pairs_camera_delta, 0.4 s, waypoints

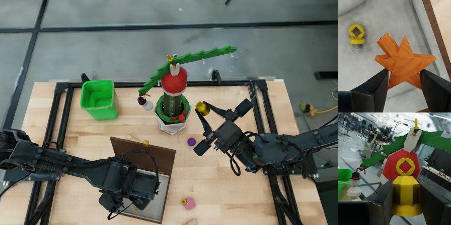R 91 -11 550, -67 -70 25, 70 -71 -12, 26. L -134 246 689, -1 41 91, -79 -56 25, 32. Camera 843, 1 -41 -91

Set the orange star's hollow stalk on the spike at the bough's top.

R: position x=+13 y=-90 z=-17 rotation rx=-0.2 ry=-3.9 rz=+24.3 grip=-13 | L: position x=+0 y=+0 z=+0 grip=-11
